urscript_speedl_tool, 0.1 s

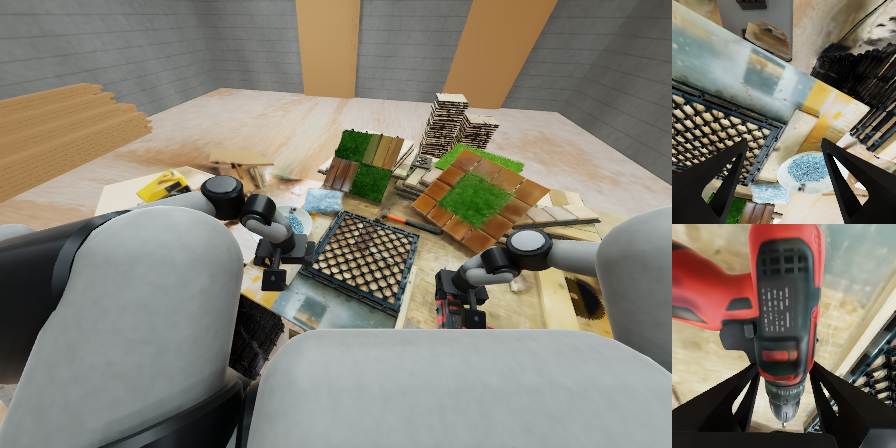R 318 552 237, -1 100 0, -98 -1 18, 57. L -117 449 278, 0 100 0, -100 0 2, 89. Base. Camera 597, 0 72 69, 100 0 0

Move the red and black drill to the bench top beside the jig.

speedl(in_tool([-0.002, -0.006, 0.018, 0.04, -0.01, 0.03]), a=5) # right
rq_move(210) # right
speedl(in_tool([0.000, 0.000, 0.000, 0.00, 0.00, 0.00]), a=5) # left
rq_move(2) # left
set_base([0.000, 0.000, 0.00])
